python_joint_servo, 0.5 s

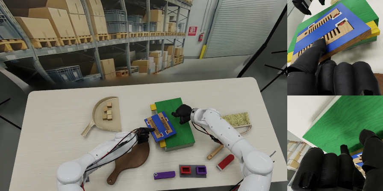R joints -19 -50 -6 -61 -29 -26 1, 583 -178 127, -18 37 -91, -90 -43 0, 39, tips 7 -112 206, 12 -163 200, -3 -123 128, 10 -123 116, 29 -121 107. L joints 25 -60 12 -74 -122 12 21, 532 -21 113, 56 -83 0, -2 -1 -100, 7, tips 9 137 214, 1 150 198, -14 122 126, 0 125 114, 14 123 106. Camera 61 51 1369, 49 -2 -87, -7 -100 -1
right.servo_j([-0.330, -0.871, -0.103, -1.067, -0.511, -0.460, 0.013])
right.gripper.move(0.039)
right.move_thumb(0.007, -0.112, 0.206)
right.move_index(0.012, -0.163, 0.200)
right.move_middle(-0.003, -0.123, 0.128)
right.move_ring(0.010, -0.123, 0.116)
right.move_little(0.029, -0.121, 0.107)
left.servo_j([0.437, -1.048, 0.208, -1.294, -2.130, 0.213, 0.367])
left.gripper.move(0.007)
left.move_thumb(0.009, 0.137, 0.214)
left.move_index(0.001, 0.150, 0.198)
left.move_middle(-0.014, 0.122, 0.126)
left.move_ring(0.000, 0.125, 0.114)
left.move_little(0.014, 0.123, 0.106)

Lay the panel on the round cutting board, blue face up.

right.servo_j([-0.340, -0.861, -0.095, -1.125, -0.465, -0.390, 0.057])
right.gripper.move(0.038)
left.servo_j([0.437, -0.810, 0.213, -1.516, -2.151, 0.232, 0.319])
left.gripper.move(0.000)
